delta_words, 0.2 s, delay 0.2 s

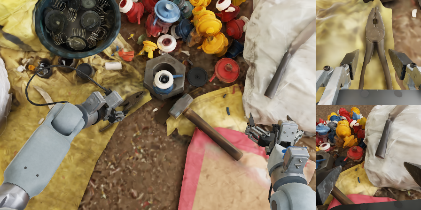R 304 969 239, 4 57 82, 100 3 -7, 101. L -118 1210 331, 46 81 37, 62 0 -78, 51. Camera 1222, 0 96 27, 100 0 0

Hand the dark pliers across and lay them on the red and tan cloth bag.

L right 3 down 5 close 1
